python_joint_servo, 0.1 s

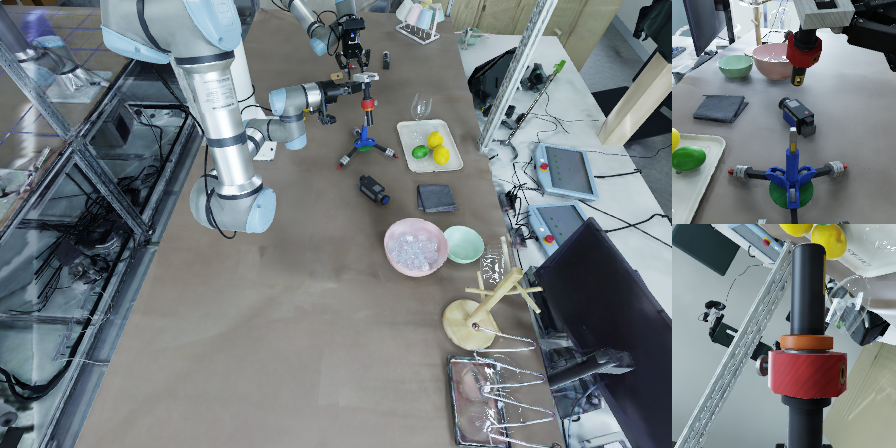R joints 14 -66 101 -9 37 171, 479 -92 330, 90 43 -4, -39 79 -47, 27. L joints -39 -110 -97 -164 -115 -15, 447 112 236, 20 -80 -57, -97 -24 0, 50. Camera 439 -1150 1009, -3 58 -82, 100 6 0
right.servo_j([0.250, -1.146, 1.758, -0.150, 0.648, 2.977])
right.gripper.move(0.027)
left.servo_j([-0.680, -1.923, -1.701, -2.859, -2.016, -0.255])
left.gripper.move(0.050)

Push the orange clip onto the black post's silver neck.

right.servo_j([0.225, -1.023, 1.708, -0.241, 0.503, 3.383])
right.gripper.move(0.000)
left.servo_j([-0.681, -1.925, -1.702, -2.856, -2.016, -0.256])
